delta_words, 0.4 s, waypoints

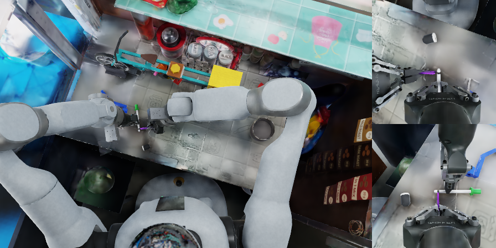R -154 1166 192, -49 87 -8, -14 1 99, 4. L -197 1166 209, 26 97 4, -96 26 -13, 8. Camera 1182, 0 98 18, 100 0 0

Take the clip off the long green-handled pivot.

R right 7 up 3 away 1 tipaway 0 close 4 L right 1 tipaway 0 close 8
